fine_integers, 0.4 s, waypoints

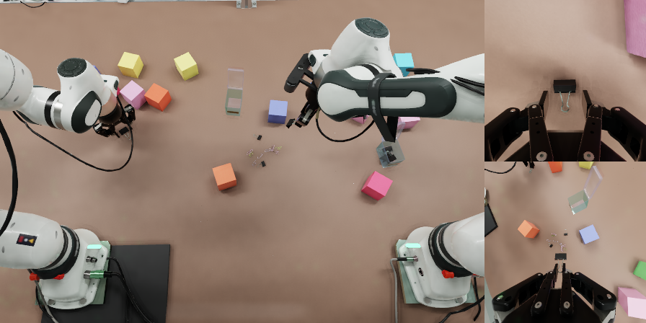R 346 -143 188, -9 26 -96, 85 -48 -20, 14. L 403 434 23, 0 -1 -100, 59 -81 1, 47. Camera -95 17 1036, 35 1 -94, 0 -100 -1
34629,-14280,18777,-24912,-14248,-802,1412,40332,43441,2334,29788,9739,-29,4687

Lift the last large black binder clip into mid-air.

30952,-31411,16049,-29937,-9061,1125,38,40948,43685,1446,29739,10102,-104,4645
